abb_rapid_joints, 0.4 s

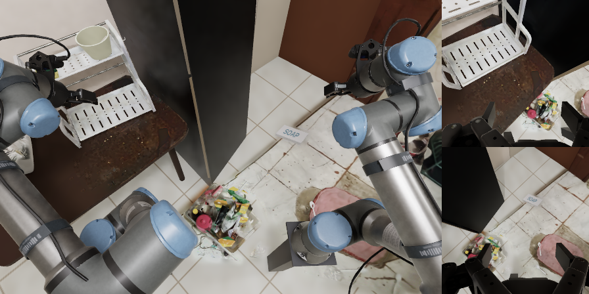R joints -72 -55 -112 -77 82 16, 375 -418 413, 45 0 -89, -1 -100 -1, 87. L joints -45 -56 -110 -89 66 41, 383 401 407, 45 -14 -88, -3 -99 14, 88. Camera -158 -32 1048, 49 0 -87, -3 -100 -2
T_ROB_R: MoveAbsJ [-72.4,-54.9,-112.1,-77.4,82.4,15.9], vmax, fine, tool0;
T_ROB_R: g_MoveTo 87.3;
T_ROB_L: MoveAbsJ [-45.4,-56.1,-110.2,-89.4,65.5,40.9], vmax, fine, tool0;
T_ROB_L: g_MoveTo 87.6;

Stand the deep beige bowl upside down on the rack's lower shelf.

T_ROB_L: MoveAbsJ [-42.9,-65.6,-105.2,-113.5,46.5,41.8], vmax, fine, tool0;
